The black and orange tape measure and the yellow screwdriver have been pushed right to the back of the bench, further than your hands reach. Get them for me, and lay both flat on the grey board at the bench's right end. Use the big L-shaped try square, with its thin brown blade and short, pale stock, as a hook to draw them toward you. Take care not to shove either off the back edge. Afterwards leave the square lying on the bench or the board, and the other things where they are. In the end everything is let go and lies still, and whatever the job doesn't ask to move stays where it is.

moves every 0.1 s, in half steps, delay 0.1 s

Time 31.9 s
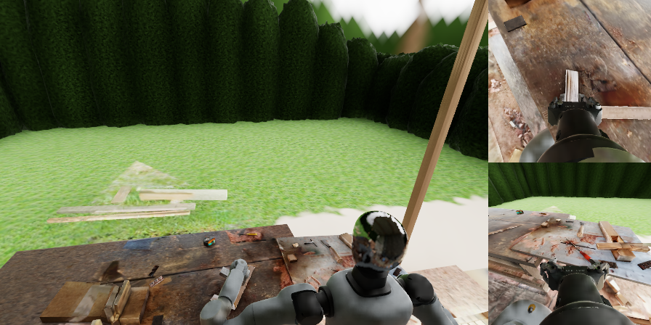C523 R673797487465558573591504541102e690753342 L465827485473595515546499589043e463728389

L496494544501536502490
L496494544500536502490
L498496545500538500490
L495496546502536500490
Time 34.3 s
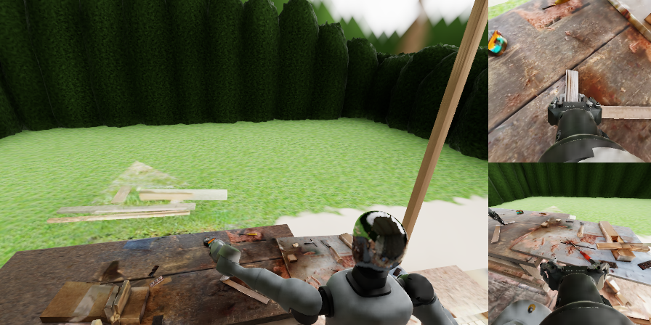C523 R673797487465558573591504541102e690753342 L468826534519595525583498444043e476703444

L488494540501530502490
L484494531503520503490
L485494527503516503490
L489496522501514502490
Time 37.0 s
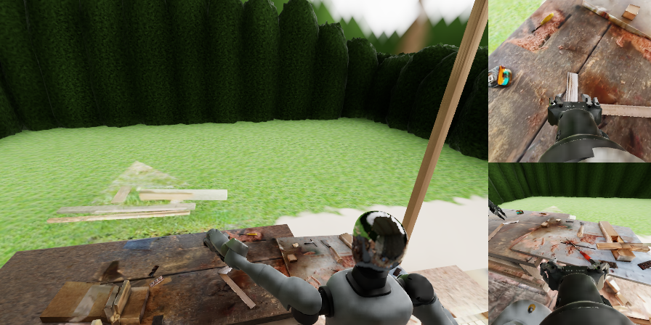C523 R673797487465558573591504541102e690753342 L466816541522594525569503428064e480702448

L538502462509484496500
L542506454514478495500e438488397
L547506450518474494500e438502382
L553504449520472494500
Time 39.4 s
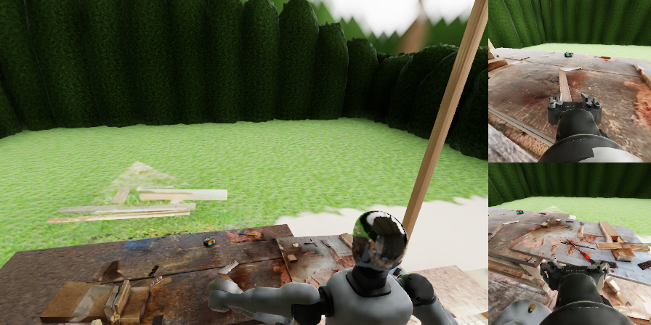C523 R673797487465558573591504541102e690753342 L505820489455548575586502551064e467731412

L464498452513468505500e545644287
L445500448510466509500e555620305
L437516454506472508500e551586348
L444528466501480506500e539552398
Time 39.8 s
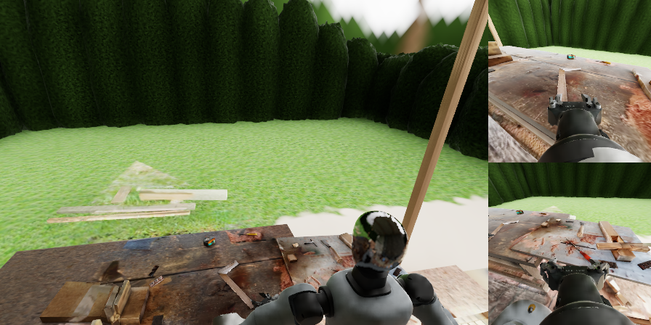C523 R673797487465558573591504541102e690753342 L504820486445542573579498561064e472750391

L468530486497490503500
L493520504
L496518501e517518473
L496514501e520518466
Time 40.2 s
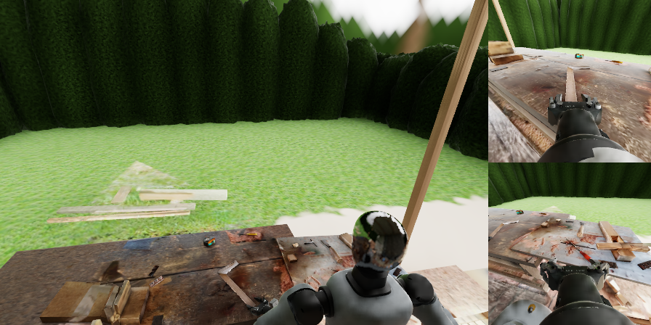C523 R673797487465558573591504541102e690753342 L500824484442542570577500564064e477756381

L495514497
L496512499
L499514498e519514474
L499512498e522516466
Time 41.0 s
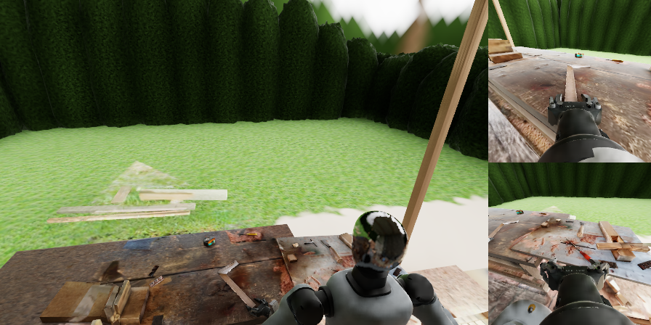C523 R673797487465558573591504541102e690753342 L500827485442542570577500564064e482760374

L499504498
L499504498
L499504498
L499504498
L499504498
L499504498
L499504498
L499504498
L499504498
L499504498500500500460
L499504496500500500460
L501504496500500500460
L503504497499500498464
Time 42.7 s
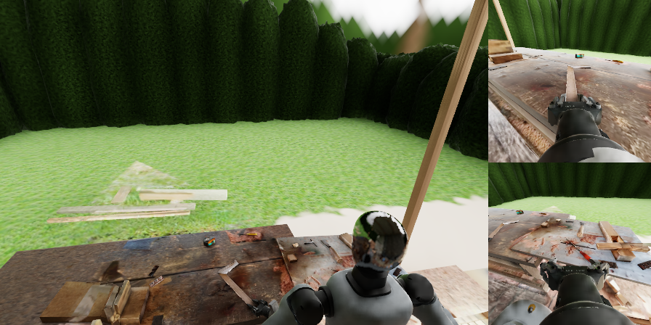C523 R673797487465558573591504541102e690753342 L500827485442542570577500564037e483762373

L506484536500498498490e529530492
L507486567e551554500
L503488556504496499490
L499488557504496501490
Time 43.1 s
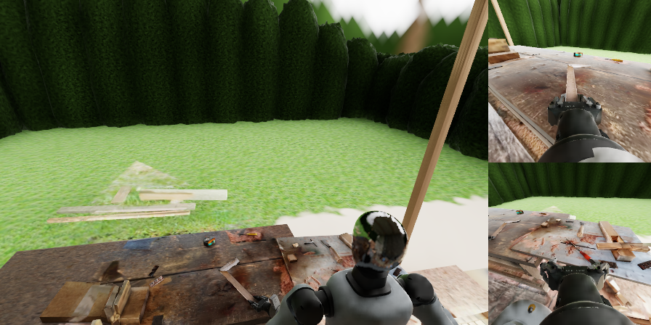C523 R673797487465558573591504541102e690753342 L501827492441544568576500565037e489768374

L504488571503496503490
L503488581503496503490e565558530
L501488556e557546510
L496490552504494499490
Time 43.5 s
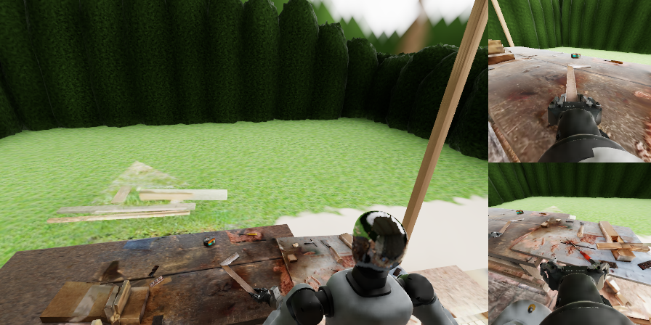C523 R673797487465558573591504541102e690753342 L503826504440543567575501566037e497775380

L498490567504494501490
L503488581504496501490
L499488555e549530526
L501488556503496503490e558532526
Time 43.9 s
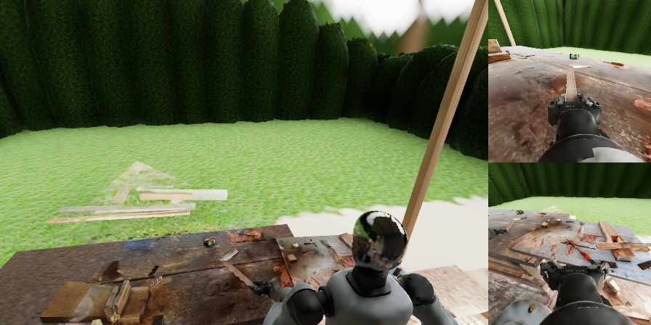C523 R673797487465558573591504541102e690753342 L504826517439543566573500568037e506782389

L500492562502494500490
L500490570
L497488555504496501490e540516540
L500488545e542516531
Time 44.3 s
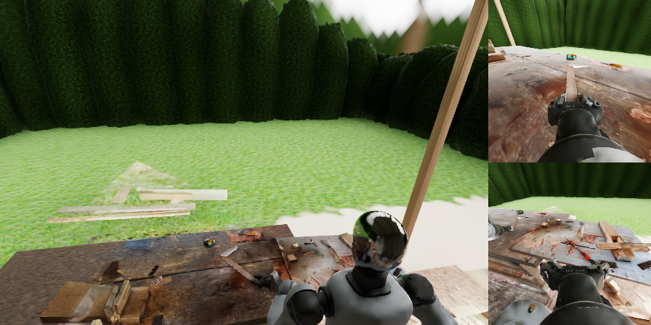C523 R673797487465558573591504541102e690753342 L505826528437543564571500570037e514786396

L499490539
L496488536501498502490
L497488530
L498488524
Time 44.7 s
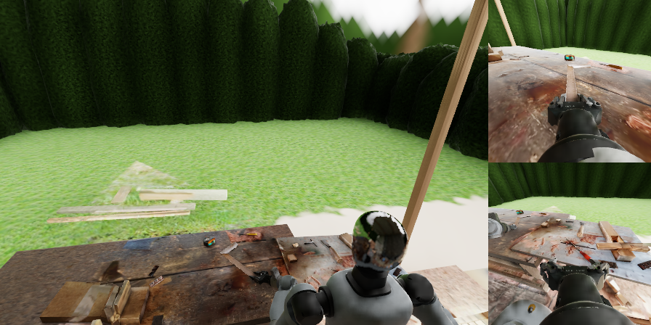C523 R673797487465558573591504541102e690753342 L505827534436543563570500571037e519788401

L497488520504498501490
L500488518
L500488518
L499488520
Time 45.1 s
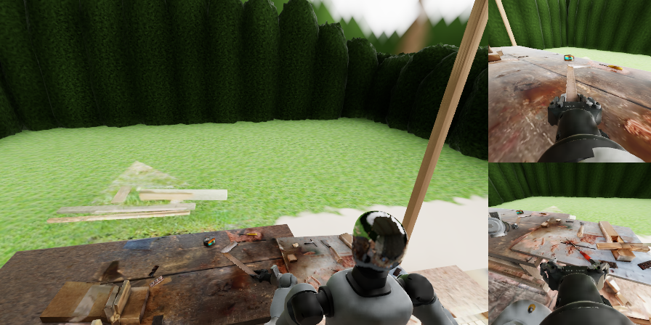C523 R673797487465558573591504541102e690753342 L505827537435543563570500572037e521788404

L499488520
L499488514
L500488508
L501486506
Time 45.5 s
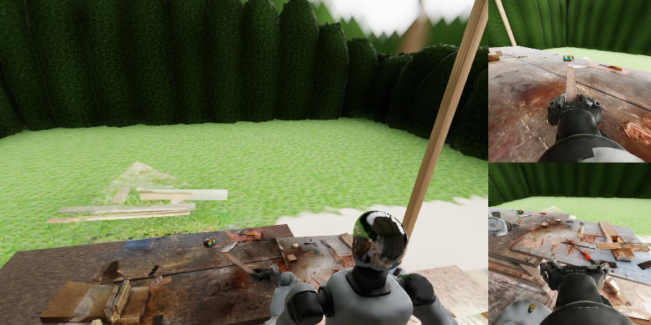C523 R673797487465558573591504541102e690753342 L505827538435543563570500572037e521788406

L501486506
L499488506
L499490504
L499492504
L500496502
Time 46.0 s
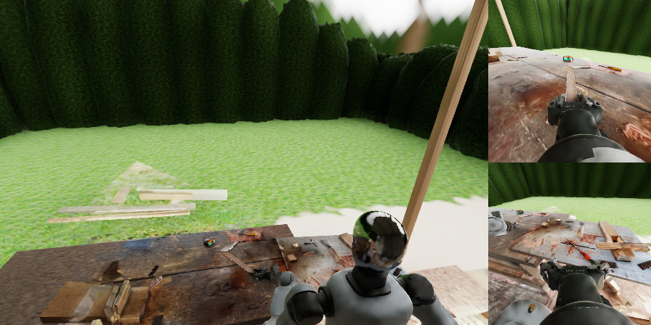C523 R673797487465558573591504541102e690753342 L505826539435542563570500572037e521788406

hold
hold
hold
L493500529
L488500559
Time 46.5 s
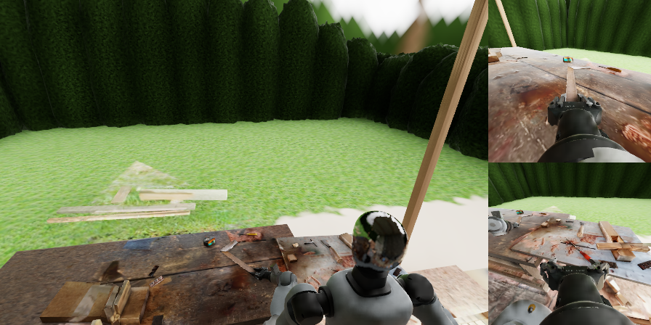C523 R673797487465558573591504541102e690753342 L505825541435542564570499571037e522787408

L486502558
L483506555
L483508562
L481506570
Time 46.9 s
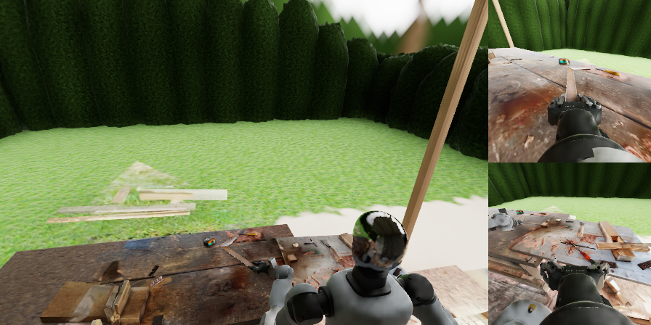C523 R673797487465558573591504541102e690753342 L503824555436541564570499571037e523785418

L485508544
L481510539498504501490
L477510552498510501490e471476536
L474506539498516500490e451478515
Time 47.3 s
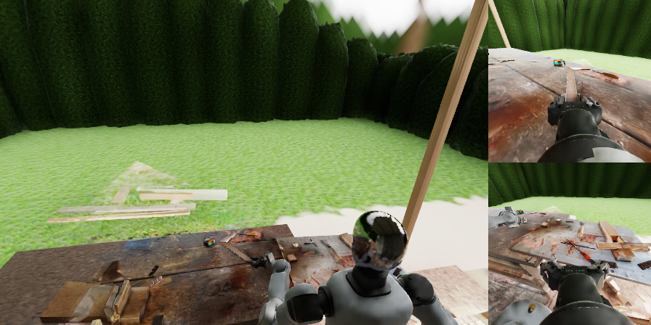C523 R673797487465558573591504541102e690753342 L500824564437541566572499569037e523783425

L474504514498520501490
L474508504498530501490
L478506507498538500490
L470504503498536500490
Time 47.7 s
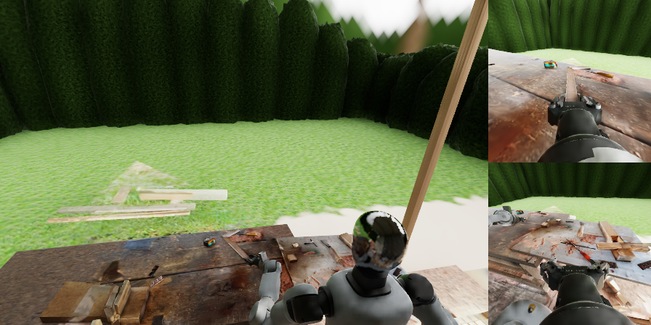C523 R673797487465558573591504541102e690753342 L495825570453542578586499551037e509778423

L472502506498536500490
L472504506500538502490
L468504505500538502490
L465508502498536501490
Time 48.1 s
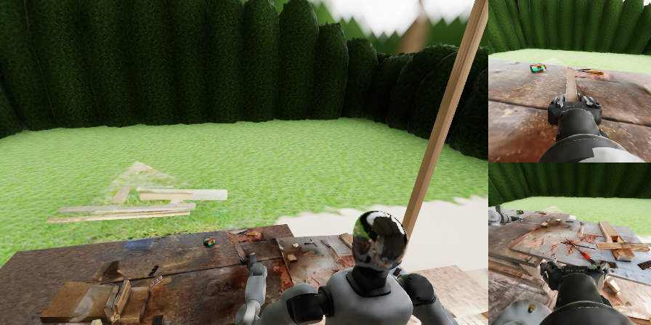C523 R673797487465558573591504541102e690753342 L491824572478541588597499525037e495771417

L464508504498534500490e461468493
L471506501498524500490e478480497
L474506496498512500490
L495506468
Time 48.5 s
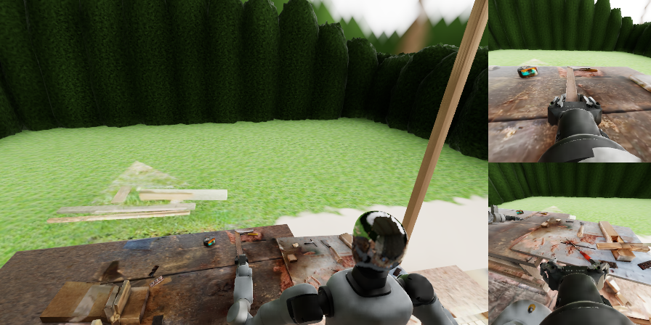C523 R673797487465558573591504541102e690753342 L487824572494542591600499507037e488766414

L512506441
L517504457
L522500458500498500490
L522500443500494500490
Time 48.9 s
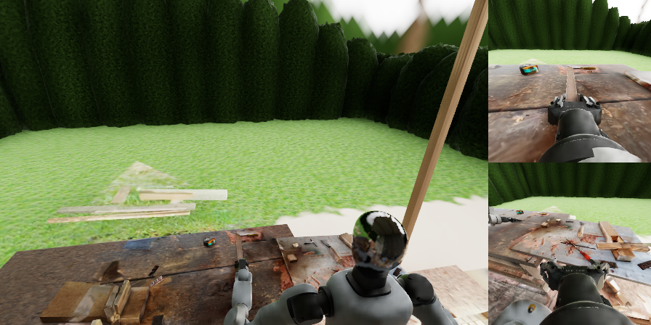C523 R673797487465558573591504541102e690753342 L488825563494542591600500507037e485765406

L529502429
L523500454500498498490
L521498456500496498490e501506459
L522498443500494500490
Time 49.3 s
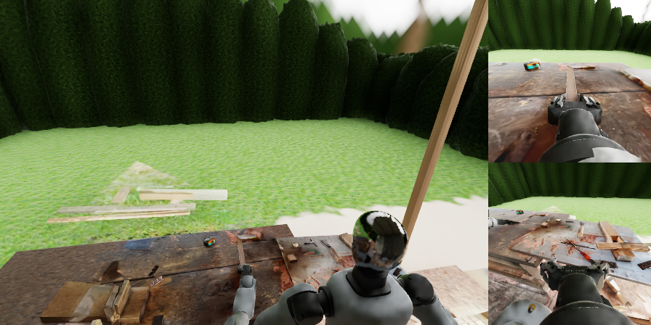C523 R673797487465558573591504541102e690753342 L492825552491542591600500510037e483765396

L529502431500494500490
L521500454
L521498454499498498490
L520498441500494498490
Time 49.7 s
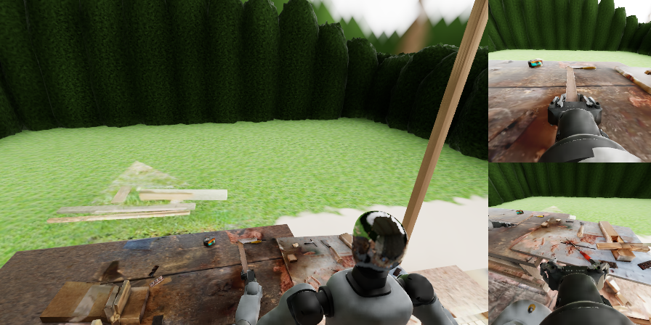C523 R673797487465558573591504541102e690753342 L497825541488542590599500513037e483765387

L527500430e505498444
L523502456498498500490
L519500455498496500490
L520500441500494500490
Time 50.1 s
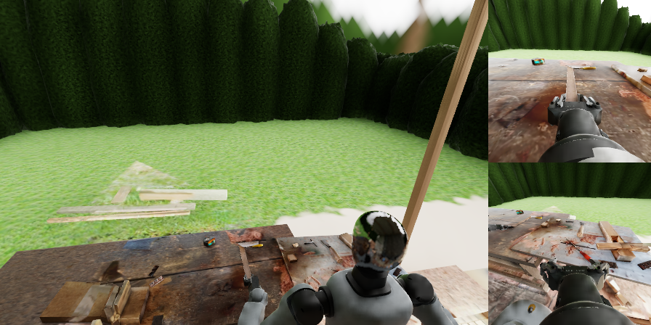C523 R673797487465558573591504541102e690753342 L501825531486542590599500515037e484764380

L529504429500494498490
L519502455
L517500455498496500490
L518498443
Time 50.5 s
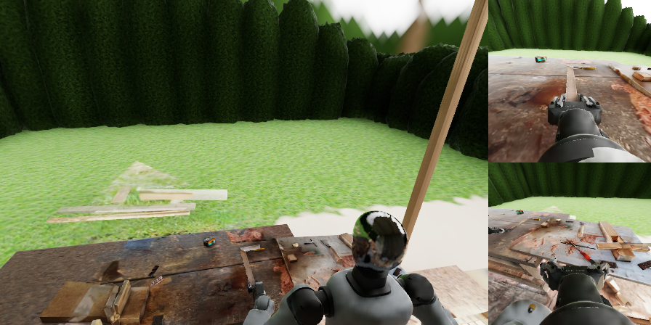C523 R673797487465558573591504541102e690753342 L505825519482542589598500520037e484762371

L529500431500496500490
L519502455e515500464
L519502453499496498490e517500463
L520502441499494498490
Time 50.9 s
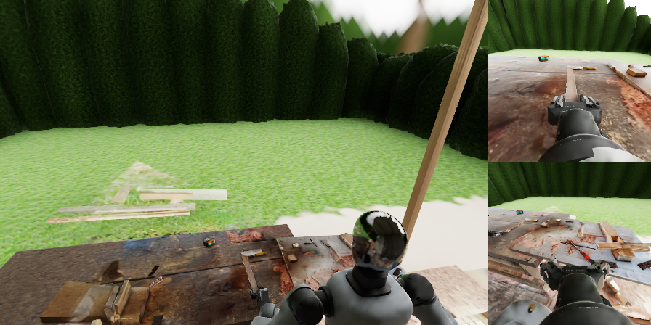C523 R673797487465558573591504541102e690753342 L509825508480542589598500522037e485760364

L527502430500494500490
L519502453
L521504454499496498490
L520502441498494500490
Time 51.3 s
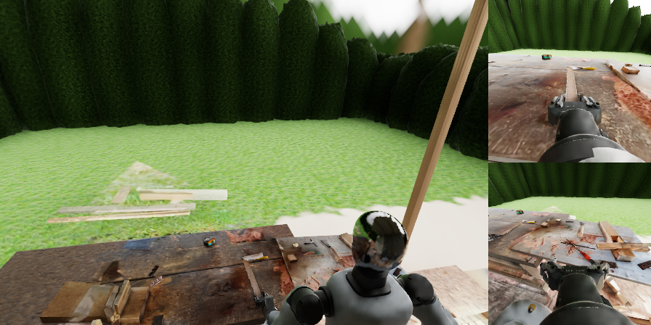C523 R673797487465558573591504541102e690753342 L513824498477541588597500525037e487758357

L525504438
L504506468499496498490e510492474
L480506491e506494485
L450504513500494500490
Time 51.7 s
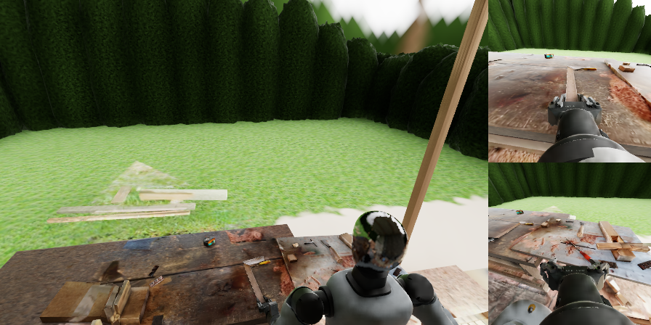C523 R673797487465558573591504541102e690753342 L515824491475542588596499527037e488756353

L434504525500494502490
L426504534500492502490
L452502519
L452502519498484501490
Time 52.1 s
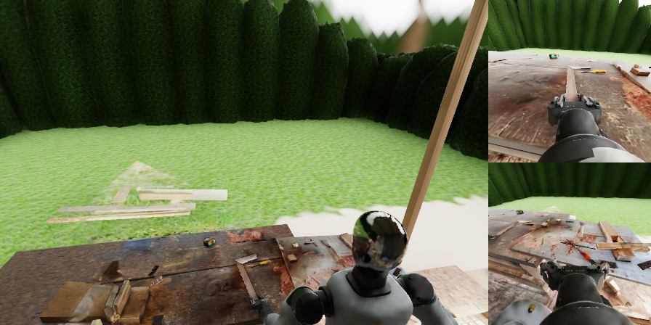C523 R673797487465558573591504541102e690753342 L503824496472541587595499531037e488757355

L442504527498472500490
L445504524500474500490e538550515
L447504524500474500490e542552520
L438506528498468500490
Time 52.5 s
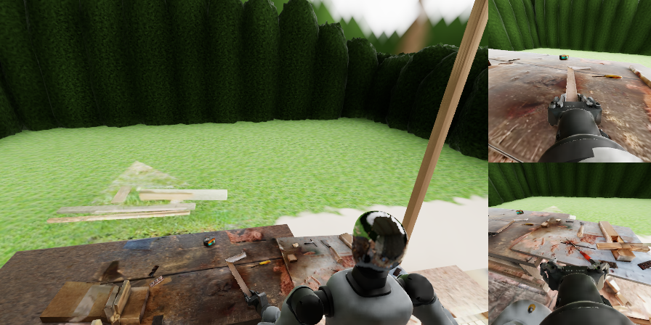C523 R673797487465558573591504541102e690753342 L494825501457542580588499547037e493765359

L449502523500476500490
L450504521500476502490
L439506524498468501490
L454504522498476500490
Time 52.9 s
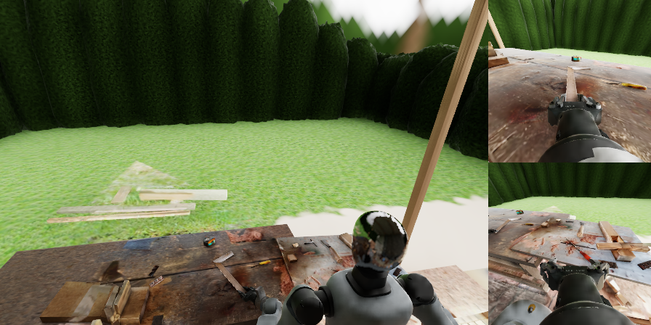C523 R673797487465558573591504541102e690753342 L483824507442541570577500564037e501774366

L458506519500478500490
L455508516498476500490
L457506518498478500490
L467504511498484500490e528522531
